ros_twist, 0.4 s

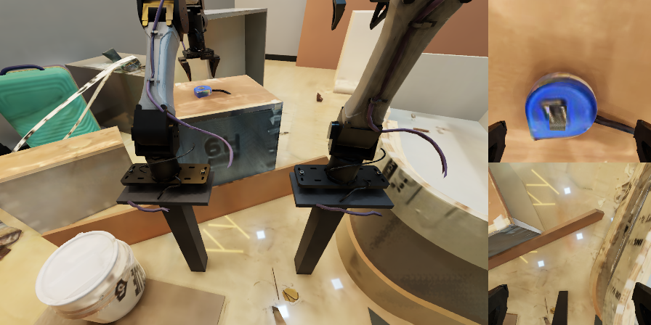R 274 -254 757, 44 -2 -90, -2 -100 1, 90. L 459 199 583, 0 0 -100, 51 -86 0, 90. Camera -329 4 802, 77 3 -64, 3 -100 -1

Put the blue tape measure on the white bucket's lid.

right_twist: {linear: {x: 0.000, y: 0.000, z: 0.000}, angular: {x: 0.00, y: 0.00, z: 0.00}}
right_gripper: {position: 0.090}
left_twist: {linear: {x: -0.002, y: 0.001, z: -0.001}, angular: {x: 0.00, y: -0.02, z: 0.02}}
left_gripper: {position: 0.090}
